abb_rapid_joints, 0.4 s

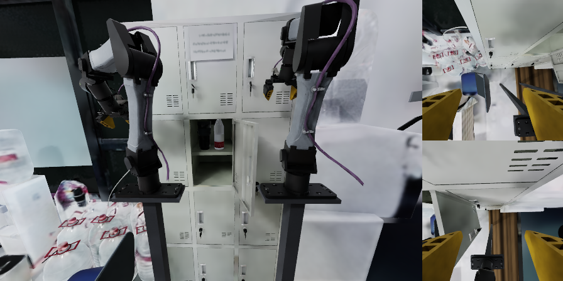R joints -13 77 97 -83 -5 -10, 276 -275 311, 47 -1 -88, -1 -100 0, 93. L joints 60 78 73 -70 27 58, 203 427 207, 51 -3 -86, -3 -100 2, 93. Camera -395 7 274, 97 5 -23, 5 -100 -3
T_ROB_R: MoveAbsJ [-12.5,77.1,97.0,-82.6,-5.5,-10.3], vmax, fine, tool0;
T_ROB_R: g_MoveTo 93.0;
T_ROB_L: MoveAbsJ [59.7,78.4,73.2,-69.7,27.4,57.5], vmax, fine, tool0;
T_ROB_L: g_MoveTo 93.0;

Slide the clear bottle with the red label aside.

T_ROB_L: MoveAbsJ [50.6,64.3,60.4,-59.8,31.7,45.3], vmax, fine, tool0;
